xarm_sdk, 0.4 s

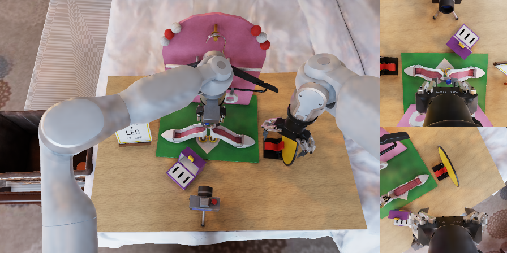R 462 -181 332, -14 0 -99, -44 -90 6, 100. L 557 32 226, 0 -1 -100, -7 100 -1, 40. Camera 167 26 1077, 40 8 -91, 14 -99 -2
right.set_servo_cartesian([462.0, -181.3, 331.7, 176.2, 7.0, -26.6])
right.set_gripper_position(844)
left.set_servo_cartesian([557.1, 32.2, 226.4, -179.6, -0.3, -176.1])
left.set_gripper_position(333)

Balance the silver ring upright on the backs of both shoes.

right.set_servo_cartesian([462.0, -181.4, 331.7, 176.2, 7.0, -26.7])
right.set_gripper_position(850)
left.set_servo_cartesian([558.4, 32.6, 283.5, -179.7, 0.0, -176.2])
left.set_gripper_position(328)
